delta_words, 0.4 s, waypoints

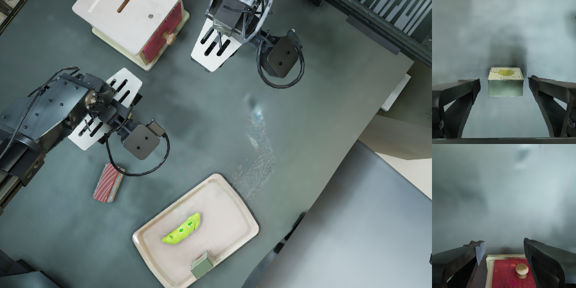R 4 620 233, -8 100 5, -60 0 -80, 45. L -195 695 116, 1 100 0, -64 1 -77, 55. Camera 727, -1 100 8, 100 1 0

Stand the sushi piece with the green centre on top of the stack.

R right 0 tipaway 0 close 1 L right 0 tipaway 0 close 27
